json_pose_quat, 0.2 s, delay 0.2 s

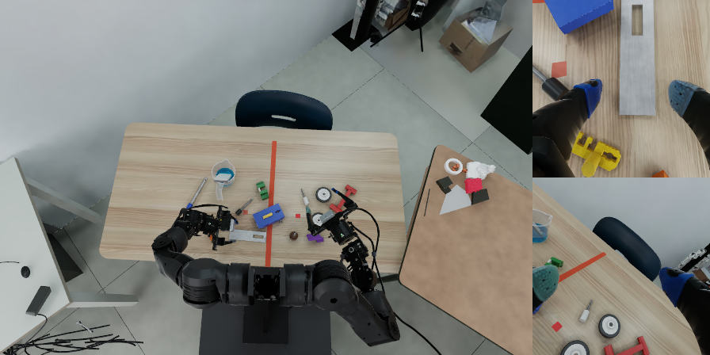R 267 -169 285, 87 47 -15, 48 -77 41, 92. L 211 131 36, -5 -71 -70, -100 9 -2, 61. Camera -41 -6 1324, 35 1 -94, 2 -100 -1
{"right": {"position": [0.267, -0.169, 0.285], "rotation": [0.021, -0.680, -0.336, -0.651], "gripper": 0.092}, "left": {"position": [0.211, 0.131, 0.036], "rotation": [0.281, 0.620, -0.682, 0.267], "gripper": 0.061}}

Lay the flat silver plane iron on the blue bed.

{"left": {"position": [0.207, 0.119, 0.026], "rotation": [0.284, 0.619, -0.684, 0.262], "gripper": 0.062}}
